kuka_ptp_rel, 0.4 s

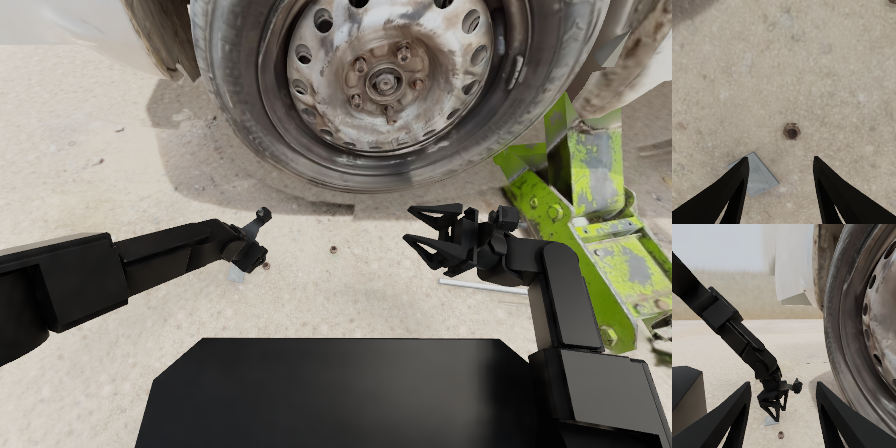R joints -5 11 -8 -82 4 84 -29, 455 -97 355, 25 93 26, 97 -26 0, 49. L joints 36 -34 -81 63 54 0 -35, 524 226 81, 23 -16 -96, -62 -78 -2, 49. Torso joints 328. Base. Camera 220 25 761, 50 0 -87, 0 -100 0

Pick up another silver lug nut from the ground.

R: GRIP(50.4)
L: PTP_REL {A1 -0.39, A2 0.45, A3 0.00, A4 -0.33, A5 0.00, A6 -0.10, A7 0.06}
L: GRIP(49.6)
